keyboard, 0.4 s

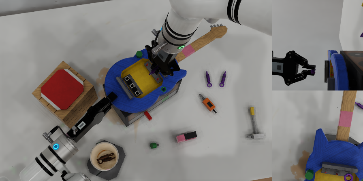R 49 829 304, -15 99 -4, 65 7 -75, 8. L -59 886 244, 70 0 72, 0 100 -1, 18. Camera 1037, 0 96 29, 100 0 0

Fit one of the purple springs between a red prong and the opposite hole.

R> a25 f25 w21 k1 e7 j1 x8 L> x18
